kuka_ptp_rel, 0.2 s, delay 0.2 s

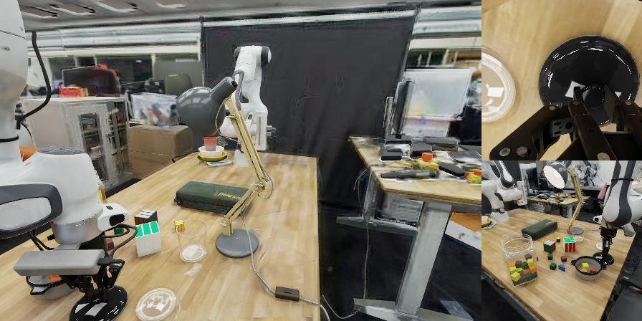R joints 4 26 3 -158 21 185 -46, 357 12 35, 1 0 -100, -50 87 -1, 28. Camera 144 -467 493, 84 46 -30, 48 -88 2

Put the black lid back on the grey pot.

PTP_REL {A1 4.43, A2 -5.07, A3 -4.33, A4 -1.40, A5 -0.29, A6 -3.91, A7 0.69}
GRIP(0.0)
